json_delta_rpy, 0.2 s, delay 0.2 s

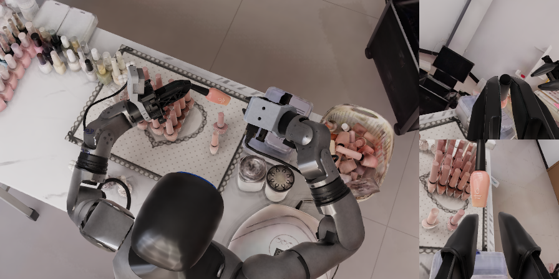R 337 6 216, 28 83 -48, 89 -3 46, 19. L 336 140 205, 70 -68 22, -68 -53 51, 10. Camera -163 -116 1320, 34 14 -93, 38 -93 0

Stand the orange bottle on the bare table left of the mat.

{"right": {"position": {"x": 6.1, "y": -16.8, "z": -6.8}, "rotation": {"roll": -12.8, "pitch": -7.1, "yaw": 3.0}, "grip": 0.21}, "left": {"position": {"x": -8.8, "y": 44.8, "z": 0.9}, "rotation": {"roll": -0.7, "pitch": 1.2, "yaw": 6.8}, "grip": 0.00}}
